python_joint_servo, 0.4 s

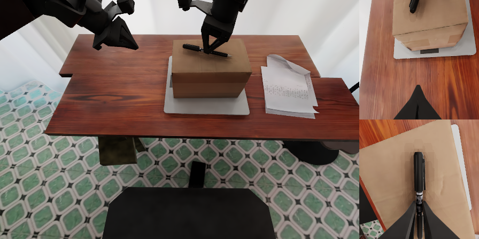R joints -93 25 102 -84 -92 14 67, 605 -47 153, 6 21 -98, 95 -31 0, 10. L joints 74 -45 -73 80 56 -56 -38, 615 158 153, 20 -58 -79, -96 2 -26, 0. Torso joints 240. Base. Camera 220 22 432, 50 2 -87, 1 -100 -1
right.servo_j([-1.624, 0.436, 1.776, -1.458, -1.601, 0.244, 1.169])
right.gripper.move(0.010)
left.servo_j([1.290, -0.780, -1.269, 1.401, 0.971, -0.980, -0.661])
left.gripper.move(0.000)
torso.move(0.240)
base.move(0.000, 0.000, 0.000)

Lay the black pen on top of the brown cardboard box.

right.servo_j([-1.624, 0.436, 1.784, -1.458, -1.599, 0.244, 1.169])
right.gripper.move(0.000)
